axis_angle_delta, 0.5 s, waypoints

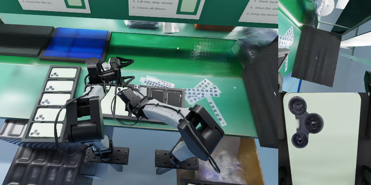R 258 33 61, 56 2 -83, 0 -100 -2, 88. L 360 78 220, 44 -90 -6, 22 4 97, 97. Camera -126 16 832, 51 2 -86, 7 -100 1

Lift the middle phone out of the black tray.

right position: 0.0 -0.4 0.5; rotation: 0.65 -0.75 -0.04 1.1; gripper: 6.0
left position: 0.0 0.0 0.0; rotation: 0.12 -0.92 -0.38 0.1; gripper: 9.8
